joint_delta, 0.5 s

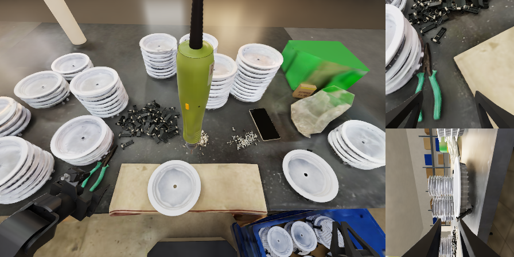R joints 33 22 -21 -111 -120 5 8, 295 -401 58, 100 -4 -1, -1 0 -100, 23. L joints 4 -43 -5 110 38 -11 -58, 426 308 67, 69 -21 -69, -45 -87 -18, 70. Camera 325 26 534, 53 -3 -85, -2 -100 2

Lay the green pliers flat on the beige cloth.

R500500500500500500500501 L554500504372565482481506
